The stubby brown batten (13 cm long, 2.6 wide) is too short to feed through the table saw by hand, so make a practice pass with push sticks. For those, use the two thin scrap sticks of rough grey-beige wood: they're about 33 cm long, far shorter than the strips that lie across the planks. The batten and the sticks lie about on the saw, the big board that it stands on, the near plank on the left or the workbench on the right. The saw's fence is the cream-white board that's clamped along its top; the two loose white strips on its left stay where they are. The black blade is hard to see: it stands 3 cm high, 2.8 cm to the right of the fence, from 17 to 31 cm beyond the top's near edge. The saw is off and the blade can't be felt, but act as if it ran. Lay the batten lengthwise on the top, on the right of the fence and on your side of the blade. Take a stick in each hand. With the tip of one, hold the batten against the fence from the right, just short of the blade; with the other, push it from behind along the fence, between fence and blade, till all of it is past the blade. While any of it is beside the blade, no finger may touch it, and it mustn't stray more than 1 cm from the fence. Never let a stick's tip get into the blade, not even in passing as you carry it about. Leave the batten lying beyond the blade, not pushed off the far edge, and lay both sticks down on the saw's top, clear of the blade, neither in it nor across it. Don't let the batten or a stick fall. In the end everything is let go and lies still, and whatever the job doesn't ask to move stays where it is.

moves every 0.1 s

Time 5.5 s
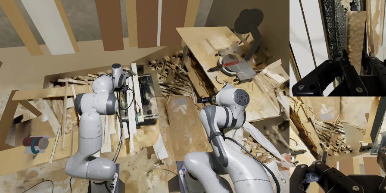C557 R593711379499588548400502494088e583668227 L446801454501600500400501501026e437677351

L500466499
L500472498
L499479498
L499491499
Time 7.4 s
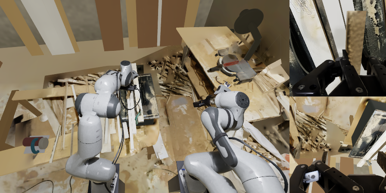C557 R585717380483586548405500468088e594669228 L465789448501600499401501516026e442669345

R488510503501487502500 L525498487500504500490
R487510504502487502500 L526499486500504500490
R487510504502488502500 L525499486500503500490
R487511503502488502500 L525499486500503500490
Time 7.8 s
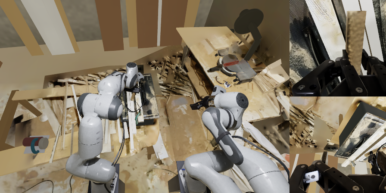C557 R579722381472585545414499449088e603668231 L477789442501600499402501522026e445667343

R488510503501488502500 L524498485
R488510504501487502500 L524498484500502500490
R487510504501487501500 L524499483
R488509504502488502500 L524500483
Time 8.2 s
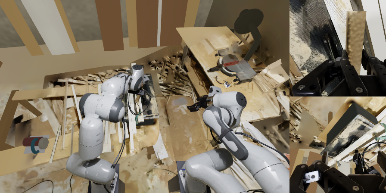C557 R574726381464584541424498435088e609667235 L486788437501600498403501524026e448666340

R488510504502488502500 L523501482
R488510503501488502500 L522501482
R487511503501487502500 L521502481500497500490
R488509504501487501500 L521503480500496500490
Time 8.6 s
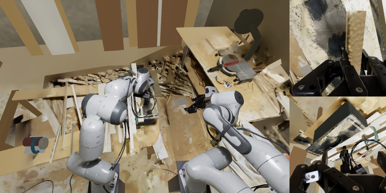C557 R568731382454582534439498421088e617665241 L497789429501600498402501522026e452664338

R489510504501488502500 L519505479500495500490
R488510504501488502500 L518507479500493500490
R488510504502488502500 L514511478500491500490
R488510504502488502500 L513513477501489500490
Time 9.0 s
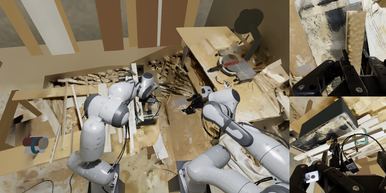C557 R563735382447580527454499411088e623663250 L504793420501600498401501510026e455664335

R488509504501488501500 L507517479501486500490
R488510504501487502500 L502520480501484500490
R488510504501487502500 L498520487500487500490
R489510504501488502500 L498519492500490500490
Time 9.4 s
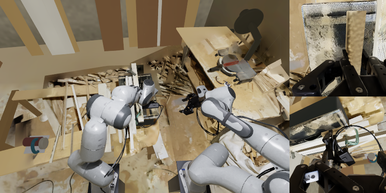C557 R558739383441579518471500404088e629662259 L505801413501600499400501490026e457664334

R491508503501490501500 L499515497500495500490
R493506503501492501500 L500513498
R497503502500496501500 L500506499500500499514
L500502500500500500512
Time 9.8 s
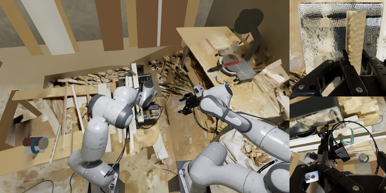C557 R555741383439578513480500402088e631661265 L505805413501600499401501487030e459666336

L500499500500500500512
L500500499500500500505
hold
hold
